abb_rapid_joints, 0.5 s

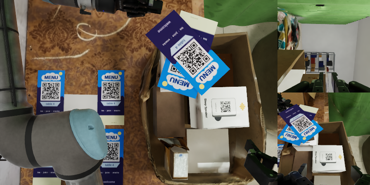R joints -73 -54 -111 -76 82 -163, 379 -282 429, 49 1 -87, -3 -100 -2, 88. L joints -82 -152 -23 -185 17 -90, 734 -72 302, -17 -99 1, 1 0 100, 19. Camera 444 1 859, 9 -4 -99, 0 -100 4
T_ROB_R: MoveAbsJ [-73.2,-54.3,-111.5,-76.2,82.3,-163.0], vmax, fine, tool0;
T_ROB_R: g_MoveTo 87.6;
T_ROB_L: MoveAbsJ [-82.4,-152.1,-23.1,-184.9,17.4,-90.2], vmax, fine, tool0;
T_ROB_L: g_MoveTo 19.2;

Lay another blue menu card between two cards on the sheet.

T_ROB_L: MoveAbsJ [-82.5,-151.6,-23.6,-184.7,17.2,-90.3], vmax, fine, tool0;
